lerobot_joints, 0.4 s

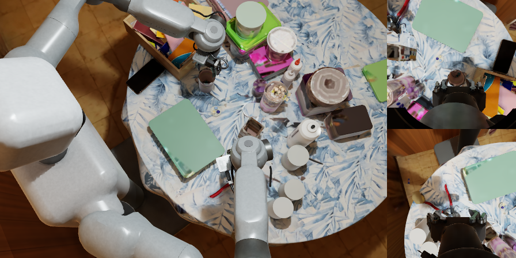R joints 61 32 -112 114 -3 19 -63, 379 -257 175, 0 0 -100, 34 94 0, 89. L joints -30 -63 80 -79 3 -13 70, 528 106 147, 0 0 -100, -42 91 0, 61. Camera 150 -333 1393, 16 22 -96, 81 -59 0
{"right_j1.pos": 61.0, "right_j2.pos": 31.7, "right_j3.pos": -111.6, "right_j4.pos": 114.0, "right_j5.pos": -3.1, "right_j6.pos": 18.7, "right_j7.pos": -62.7, "right_grip.pos": 99, "left_j1.pos": -30.0, "left_j2.pos": -63.4, "left_j3.pos": 79.8, "left_j4.pos": -79.2, "left_j5.pos": 3.0, "left_j6.pos": -13.0, "left_j7.pos": 70.4, "left_grip.pos": 68}

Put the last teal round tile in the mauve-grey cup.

{"right_j1.pos": 61.0, "right_j2.pos": 31.7, "right_j3.pos": -111.6, "right_j4.pos": 114.0, "right_j5.pos": -3.1, "right_j6.pos": 18.7, "right_j7.pos": -62.7, "right_grip.pos": 100, "left_j1.pos": -33.4, "left_j2.pos": -63.3, "left_j3.pos": 82.0, "left_j4.pos": -80.8, "left_j5.pos": 0.1, "left_j6.pos": -12.6, "left_j7.pos": 70.5, "left_grip.pos": 100}
